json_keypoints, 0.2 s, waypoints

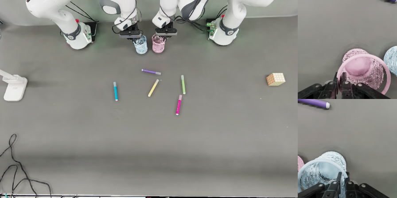R 86 -98 100, 0 0 -100, 0 -100 0, 7. L 77 103 103, -2 -1 -100, -1 -100 1, 7. Camera 799 32 942, -34 -4 -94, 0 100 -4
{"right": {"points": [86.7, -98.1, 220.2, 86.4, -84.5, 100.3, 86.3, -111.5, 100.2]}, "left": {"points": [79.5, 104.1, 223.3, 77.3, 89.4, 103.4, 77.5, 115.9, 103.1]}}

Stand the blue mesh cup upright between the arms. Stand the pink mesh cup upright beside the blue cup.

{"right": {"points": [85.0, -98.1, 221.0, 84.4, -88.8, 101.0, 84.4, -109.0, 101.1]}, "left": {"points": [82.4, 104.7, 225.3, 82.5, 94.5, 105.3, 82.5, 114.8, 105.3]}}
